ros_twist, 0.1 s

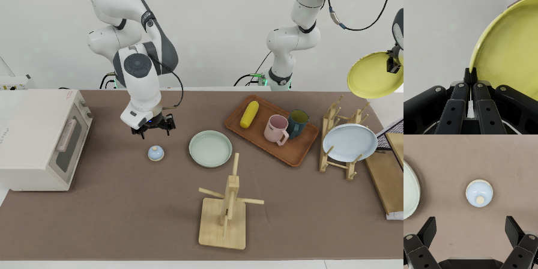R 521 -196 158, -8 0 -100, 15 -99 -2, 87. L 350 622 395, -77 32 -55, 51 -21 -84, 4. Camera 1049 -55 881, -59 3 -81, 2 100 2

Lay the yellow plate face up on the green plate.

right_twist: {linear: {x: -0.001, y: -0.003, z: 0.004}, angular: {x: 0.00, y: 0.00, z: 0.00}}
right_gripper: {position: 0.087}
left_twist: {linear: {x: -0.020, y: 0.003, z: 0.002}, angular: {x: 0.00, y: 0.00, z: 0.00}}
left_gripper: {position: 0.000}
